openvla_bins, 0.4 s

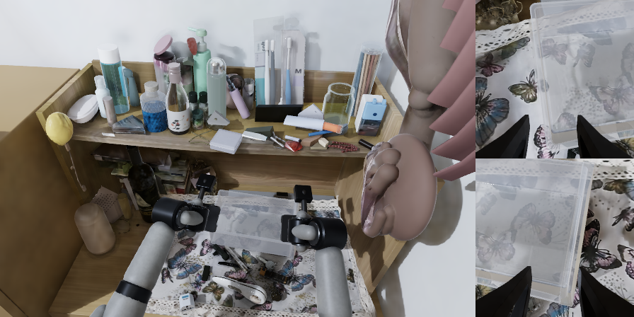R 153 191 833, -7 18 98, 100 7 6, 38. L -80 166 865, 24 20 95, 95 16 -28, 38. Camera 803, 2 -76 -65

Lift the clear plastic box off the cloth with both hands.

134 129 133 127 134 136 105 129 127 134 127 118 122 108
